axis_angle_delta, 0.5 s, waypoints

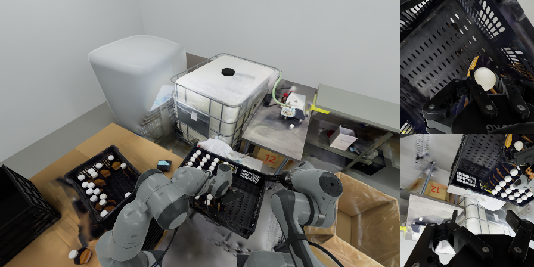R 349 -358 498, 50 2 -87, 1 100 2, 87. L 358 -146 126, -19 -9 -98, -42 91 0, 37. Camera -44 22 1228, 68 1 -73, 4 -100 3

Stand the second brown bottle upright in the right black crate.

left rotation: 0.80 0.33 -0.50 0.1; gripper: 6.0
